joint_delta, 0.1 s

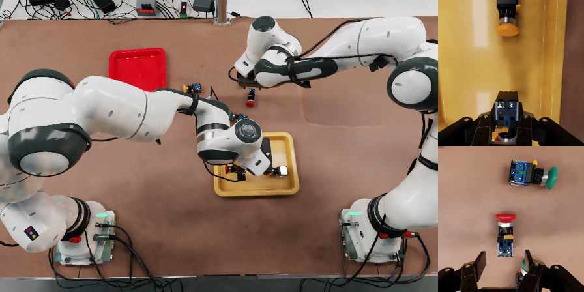R joints 9 41 32 -97 -30 130 -118, 537 -117 75, 1 -1 -100, 11 99 0, 61. L joints -47 28 -28 -116 20 140 2, 172 -47 75, -3 -1 -100, -100 -2 3, 31. Camera -93 27 1032, 35 0 -94, -1 -100 -1

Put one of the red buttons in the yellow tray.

R497499503499505498494501 L496487501493513489480469
